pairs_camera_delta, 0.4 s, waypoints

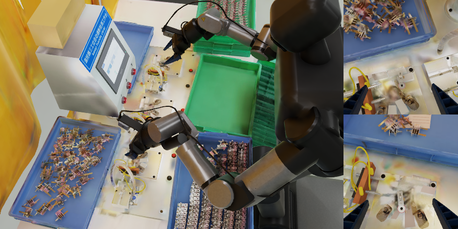R -26 -275 1609, -67 46 58, -3 -80 59, 88. L -143 115 1287, -52 28 81, 44 -72 54, 87. Camera 1192, 0 -59 -80

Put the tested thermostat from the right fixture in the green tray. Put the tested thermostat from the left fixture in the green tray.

R: position x=-12 y=+18 z=+23 rotation rx=+0.2 ry=+0.3 rz=-0.2 grip=-57 | L: position x=-14 y=+25 z=+49 rotation rx=+0.0 ry=+0.3 rz=-0.2 grip=-56
